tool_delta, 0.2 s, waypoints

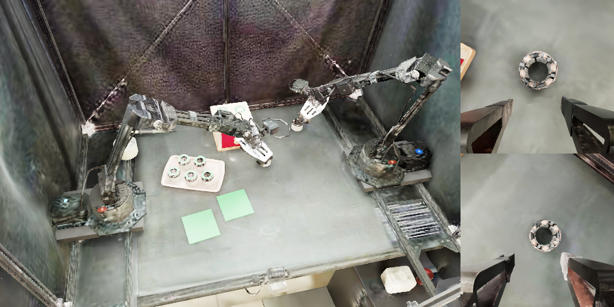R 294 957 1027, -29 92 26, 64 -1 77, 52. L 103 987 841, 26 94 24, 65 2 -76, 52. Camera 1040, 0 75 66, 100 0 0

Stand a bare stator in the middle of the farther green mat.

R494509508500499501501 L508500491499504500501
